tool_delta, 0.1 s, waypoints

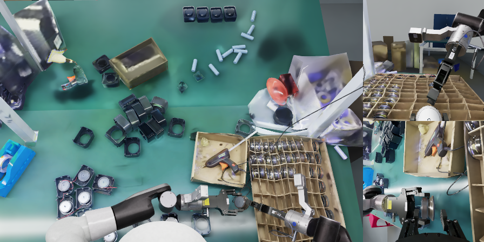R 272 1125 212, -66 61 44, 67 74 -3, 39. L 224 1149 221, 99 10 2, 2 -5 -100, 49. Camera 1269, 2 90 43, 100 -2 0

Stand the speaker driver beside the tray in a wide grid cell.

R499497514501500499502 L501499500500499500480
